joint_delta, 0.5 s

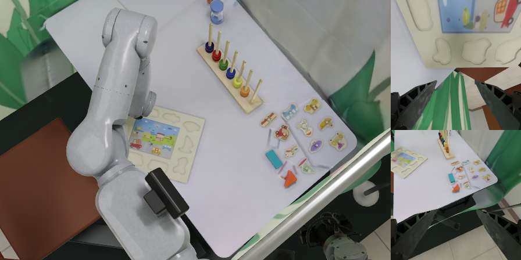R joints 37 -20 -68 -102 60 10 37, 387 -242 181, 21 53 -82, 93 -37 0, 78. L joints 157 54 -76 -124 -97 26 17, 94 414 52, -27 36 -89, -79 -61 0, 78. Camera 15 -169 1780, 15 21 -97, 81 -59 0

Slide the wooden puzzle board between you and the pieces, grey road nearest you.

R500500500500500500500501 L545494478527494496511501
